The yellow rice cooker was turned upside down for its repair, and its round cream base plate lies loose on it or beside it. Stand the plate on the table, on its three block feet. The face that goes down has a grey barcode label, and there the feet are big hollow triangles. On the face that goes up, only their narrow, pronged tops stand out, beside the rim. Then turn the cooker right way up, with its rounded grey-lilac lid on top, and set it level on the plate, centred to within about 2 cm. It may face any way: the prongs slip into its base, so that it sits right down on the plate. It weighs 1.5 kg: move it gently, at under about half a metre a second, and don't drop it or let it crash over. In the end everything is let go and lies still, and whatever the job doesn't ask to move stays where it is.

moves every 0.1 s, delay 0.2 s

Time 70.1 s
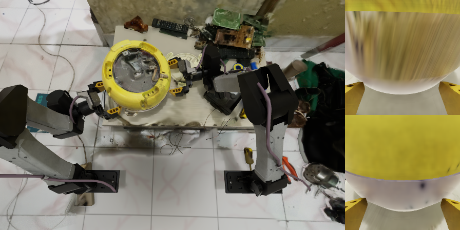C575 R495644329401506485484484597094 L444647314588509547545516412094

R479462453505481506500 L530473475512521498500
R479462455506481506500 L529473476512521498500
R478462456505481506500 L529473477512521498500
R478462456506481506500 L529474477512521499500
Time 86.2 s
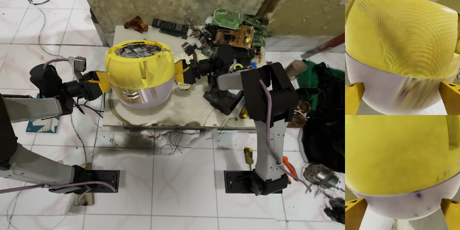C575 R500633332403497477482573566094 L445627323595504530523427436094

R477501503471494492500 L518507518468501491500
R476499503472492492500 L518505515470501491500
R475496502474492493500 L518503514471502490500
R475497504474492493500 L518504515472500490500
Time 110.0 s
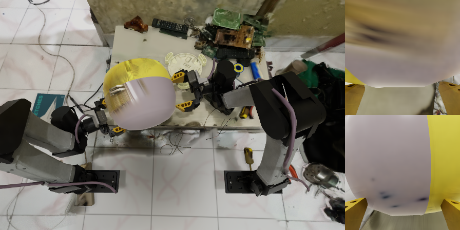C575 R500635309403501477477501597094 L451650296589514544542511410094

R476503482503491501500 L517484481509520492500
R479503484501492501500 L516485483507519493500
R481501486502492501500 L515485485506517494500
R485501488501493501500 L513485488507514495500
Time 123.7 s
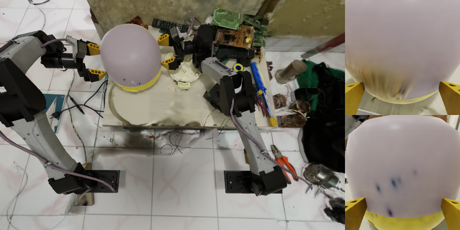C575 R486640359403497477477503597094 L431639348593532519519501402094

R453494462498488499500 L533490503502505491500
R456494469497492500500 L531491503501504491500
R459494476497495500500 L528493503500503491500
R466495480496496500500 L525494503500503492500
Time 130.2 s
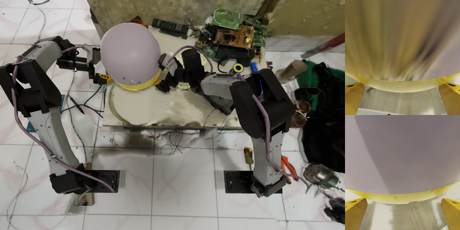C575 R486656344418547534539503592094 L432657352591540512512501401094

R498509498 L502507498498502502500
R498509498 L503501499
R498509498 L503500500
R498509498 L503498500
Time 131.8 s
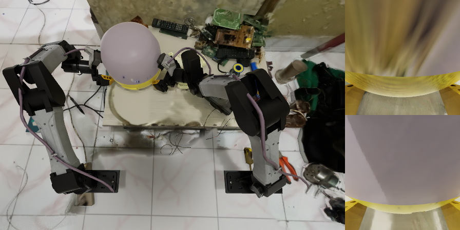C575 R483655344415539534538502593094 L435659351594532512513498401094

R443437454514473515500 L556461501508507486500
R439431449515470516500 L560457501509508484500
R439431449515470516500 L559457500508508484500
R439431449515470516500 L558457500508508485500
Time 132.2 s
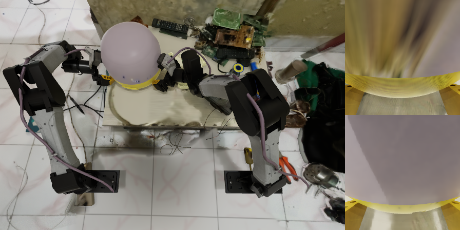C575 R483655345415539535538502592094 L435659352594532512513499401094

R440431449515470516500 L558457500508508485500
R440431450515470516500 L559458500508508485500
R439431449515470516500 L558458500508508485500
R439431449515470516500 L558458500508508484500
R440431449515470516500 L558458500508508485500
R440431449515470516500 L558458500509507485500
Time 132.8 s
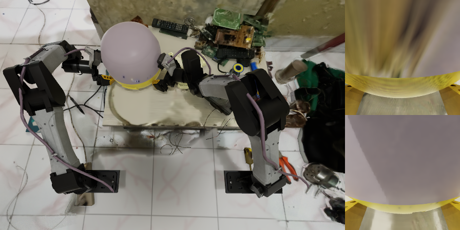C575 R483655345415539535538502592094 L435659352594532512513498401094

R440431449515470516500 L559458500509507484500
R439431449515470516500 L559457499508508485500
R439432449515470516500 L558457498507508485500
R439432449515470516500 L558457499507508485500
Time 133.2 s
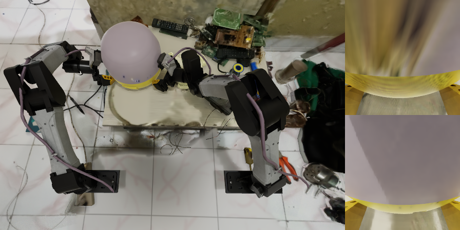C575 R483655345415539535539502592094 L435659352594531513513500401094

R440428448515470516500 L558452498507508485500
R440424448515470516500 L558448498507508485500
R441416447515470516500 L558439498508508486500
R441408447515470516500 L558431499509508486500
R441400447515470516500 L558423499509508486500
R441392447515470516500 L558414500511508486500
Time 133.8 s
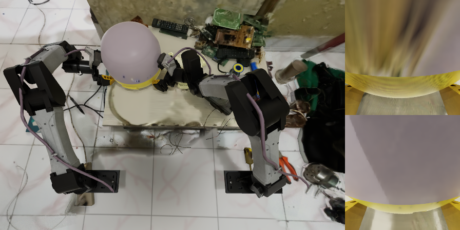C575 R483655345415539534538503592094 L435659352594531512513497401094

R441389449517471517500 L558409503513507485500
R441386450519471518500 L558405505516507485500
R441388452521471518500 L558405507519507486500
R441388453522471518500 L558405508520507485500
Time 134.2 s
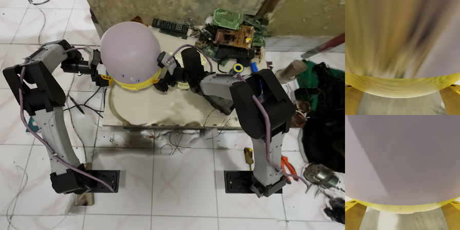C575 R483652343415542531538509592094 L435657349594532509513489401095

R441391454524471518500 L557407508521507485500
R440394454524471518500 L557410508522507484500
R441397454524471518500 L558414508522506484500
R441398453524470518500 L558416508522506484500
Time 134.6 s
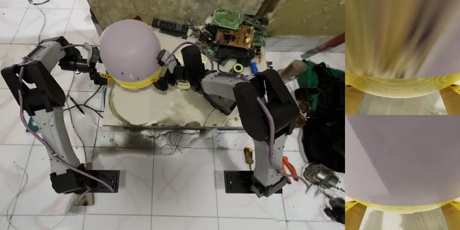C575 R483650343415543531539510592094 L435654349594533508513487402095

R441399453524470518500 L558416507522506483500
R440398452524470518500 L557416505520506483500
R440398452524470518500 L557416505521506483500
R440399452524470518500 L557416505520506483500
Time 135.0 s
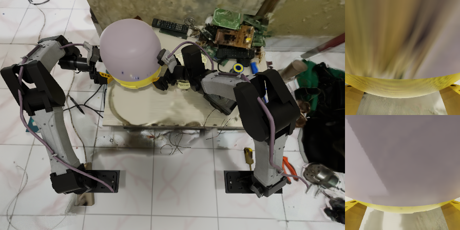C575 R484650343416543532539510591094 L435654350594534508513488401094

R440398452524470518500 L557416505520507483500
R440398452524470518500 L557417505520507483500
R440399452524470518500 L557417506521506483500
R440399453524470518500 L558419507523506482500
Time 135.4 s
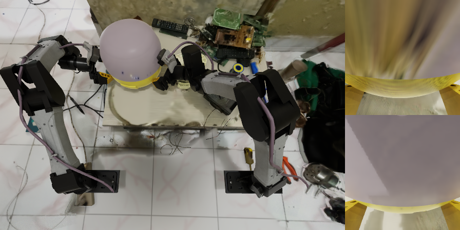C575 R484650343415543531539510592094 L435653350594534507513487402094

R440399453524470518500 L558419506522506482500
R440399452524470518500 L558418505521506482500
R440399452524470518500 L558418505521506482500
R440398452524470519500 L558418505521507482500
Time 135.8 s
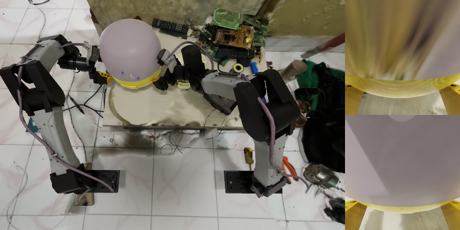C575 R484650343416543532539510591094 L435654350594534508513488401095

R440399452524470519500 L558418505520507482500
R440399452524470519500 L558418506521507482500
R440399453524470518500 L558419507522506482500
R440400453524470518500 L559420507522506482500
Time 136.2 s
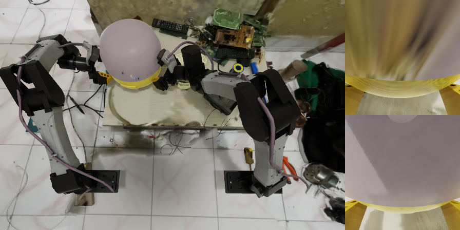C575 R484650343415543532539510592094 L435653350593535508513488402095

R440399453524470518500 L559420506521506481500
R440399452523470519500 L558419505520507481500
R440399452523470519500 L558419505520507482500
R440399452523470519500 L558419506522506481500
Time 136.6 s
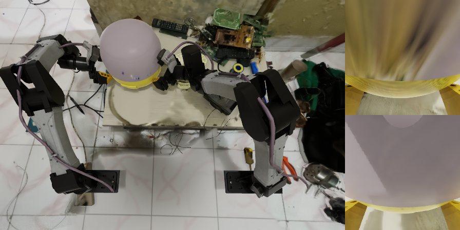C575 R484650343416543532539509592094 L435653350593535508513488402094

R441399453523470518500 L560421507523506481500
R441399453523470518500 L560421507522506481500
R440399452523470519500 L559420506521506481500
R439398452523470519500 L559419505520506481500
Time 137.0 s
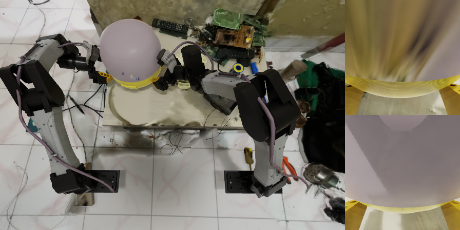C575 R484650343416544532539509591094 L435654350593535508513489401095

R439398452523470519500 L559418505520506481500
R440398452523470519500 L558418505520506481500
R440391451524469520500 L559413504520507481500
R441385451525469520500 L559408504521507481500
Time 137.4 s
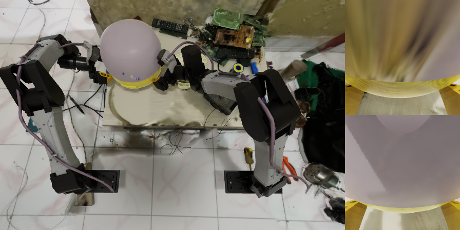C575 R484650343416544532540509591094 L435654350593535508513490401095

R443375449526468521500 L562398504522506480500
R447365448527468521500 L565390504524506479500
R452360447528467522500 L570383501524506477500
R456359446529466522500 L573382498523506476500
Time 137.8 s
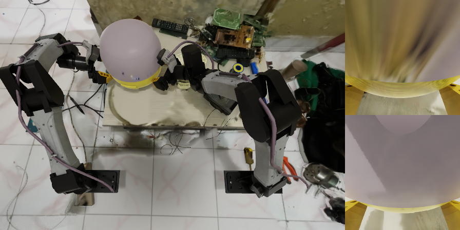C575 R484648343416544532539509591094 L435651350593536508513489401095

R462368445528464522500 L579388494520507473500
R468377442526462522500 L585394488515508471500
R475388441525461521500 L591401480512511469500
R480396438524460520500 L596403471509514468500
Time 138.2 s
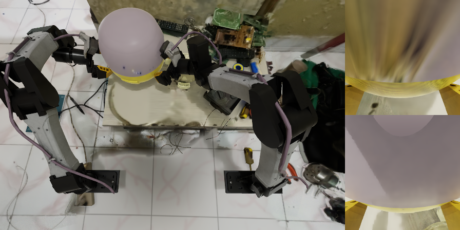C575 R489638345415541534539505592094 L440641352593535513514498401095

R485402437523459520500 L601406463508517469500
R489407438524458520500 L605407457510520470500
R492410439524458520500 L607408451509522473500
R492412439524458520500 L608408444508524475500
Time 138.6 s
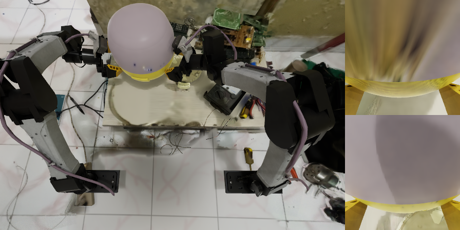C575 R501636346413540531535505593094 L452641352593532515516499401095

R491414440524458520500 L606410438505526477500
R489416441523458521500 L604413434503529479500
R485419445523459522500 L601415434505530480500
R482419450524460523500 L598414436510530481500
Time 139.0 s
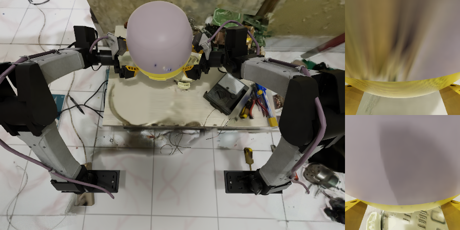C575 R519635346412540527532507594094 L469640351592532521521504402095

R476414454526461525500 L592410438513530481500
R471414458526462527500 L587408439516530482500
R465417460525463528500 L581409440517531483500
R461421462524464529500 L577411439517531483500
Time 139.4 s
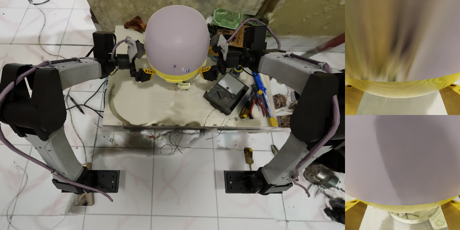C575 R533635345413542524530508595094 L483641348592531523524500403095

R454426463523465529500 L571414440519531484500
R450429463521466529500 L567417440519532484500
R445431462520467529500 L562418440519533484500
R443430463520467530500 L560418441520533484500
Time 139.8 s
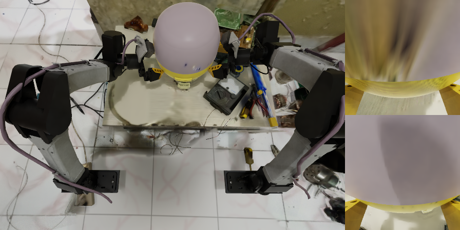C575 R540634346413543524529506596094 L490640348592531525526500403095

R440430463519467530500 L557418441520533484500
R439430462518468530500 L557419441519534484500
R438430461518468531500 L556419441520534484500
R438429461517468531500 L555418441520534483500
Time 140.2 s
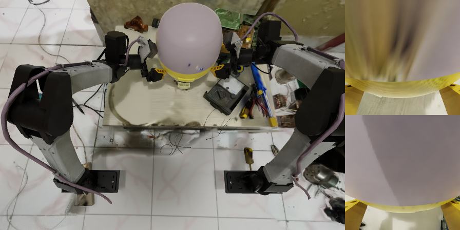C575 R541635346413543523528505596094 L492640348591532526527500404095

R438430460517468531500 L555419440520534483500
R438430460517468530500 L555419440519535484500
R438431460516468530500 L555419441519535484500
R437431460516468530500 L555418441520535484500
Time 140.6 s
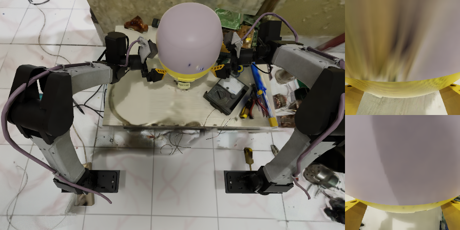C575 R541634346413542524528504596094 L492640348591531526527501404095

R437430461517469530500 L555418442520535484500
R437429461517469530500 L554418442520535484500
R437430461517468530500 L554417442521535484500
R437430460516468530500 L555417442521535484500
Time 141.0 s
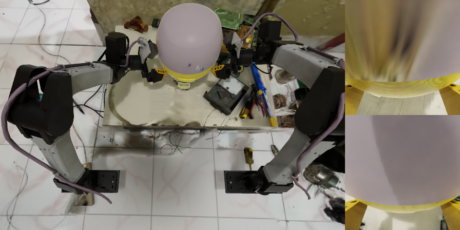C575 R541635346413542523528504596094 L492640348591531526527500404095

R437430460517469530500 L555417442521535484500
R437429461517469530500 L555417442521535484500
R437430460516468530500 L555417442521535484500
R437430459516469530500 L555417442521535484500
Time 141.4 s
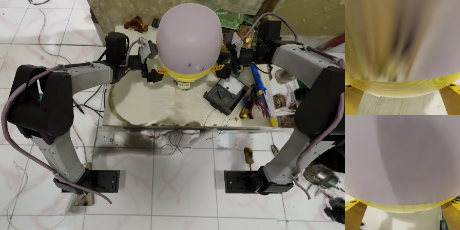C575 R541634347412542524528503596094 L492640348591531526528500404095

R437429461517469530500 L555417442521535484500
R437430460516469530500 L554416442522535483500
R437431458514469530500 L555416442522535484500
R437431458514469530500 L555417442522535484500
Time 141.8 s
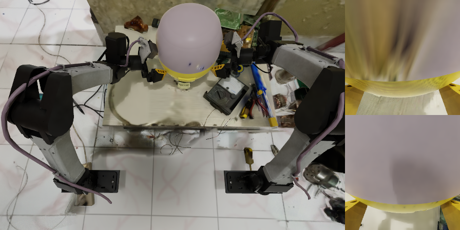C575 R542634347412542524527502596094 L492641348591532526528499404095

R436434457514468529500 L554423442521535484500
R436437457514468529500 L554429442520535484500
R436443457514469530500 L554438442519535484500
R436448459514469530500 L554446442518535485500
R437457455511469529500 L554452441516536485500
R437465453508469528500 L555459439515536485500
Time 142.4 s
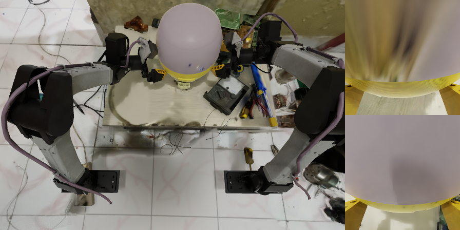C575 R541634348412540525527500596094 L492640348591531528529501404095

R438467453509470528500 L555461439515536485500
R438466454509470528500 L555458440516536485500
R438462456509470528500 L555453442516536485500
R438460458510470529500 L556450444517536485500
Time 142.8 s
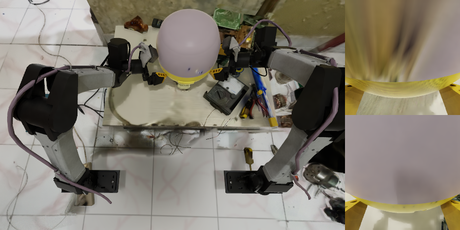C575 R541642347412541523526502596094 L492648347591532527529499404095

R438458458511471529500 L556448445518536485500
R438456458512471529500 L556447446518536484500
R438454457510471528500 L556446445518537484500
R438454457509470528500 L556446445517537484500
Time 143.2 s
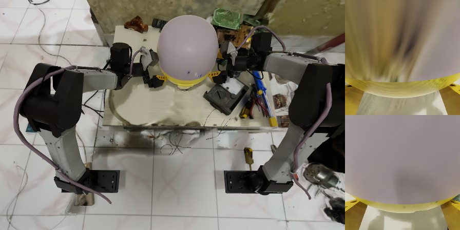C575 R541646347411540523526501596094 L492652347591532528529499404095

R438454457508471527500 L556446445517536485500
R438457457508471527500 L556448445516536485500
R439461458506472525500 L555451446514535486500
R440465459505473524500 L554455446512534487500
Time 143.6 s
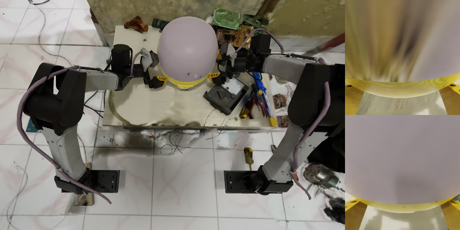C575 R541648347411540524526501597094 L492653347591531528529501404095

R442467460504475522500 L551459449511532488500
R444471462504476521500 L549464451509530489500
R447475464503478519500 L546468454508528490500
R450480466502479517500 L543472456507526491500
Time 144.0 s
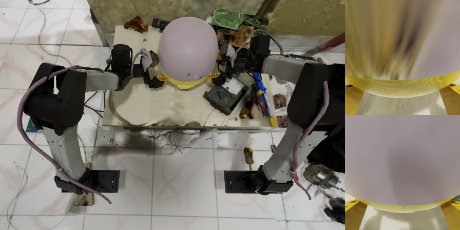C575 R541649347411540523526501597094 L492653347591531528529502404095

R450479466502479517500 L543471456507526491500
R450479466502479518500 L544471456507526490500
R450479466502479518500 L544471456507526490500
R450479466502479518500 L544471456506526491500
R450478466502479518500 L544471456506526491500
R450478466502479518500 L544471456507526490500
R450478466502479518500 L544471456507526491500
R450478466502479517500 L544471456506526491500
R455481469502481516500 L539474460506524492500
R460483473502483514500 L535477465505521492500
R468487478501486512500 L529480471505517494500
R475490482501489509500 L523485476504514495500
R481493487501492507500 L517489482503510496500
R488495492501495504500 L511492488502507498500
R494499495500497502500 L506496493501504499500
R500502498499499500500 L501499497500501500500
R506499497 L495497495
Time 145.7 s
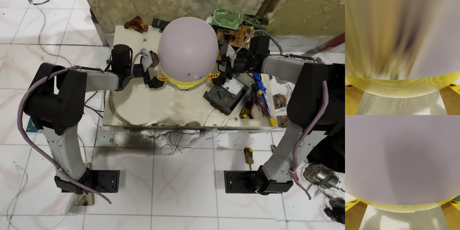C575 R541649347411540523526501597094 L492653347591531528529502404094

R512496496 L489495493
R519491496503499501500 L482490491
R524486496504499502500 L476484491
R528479497505500502500 L472471493504502498500
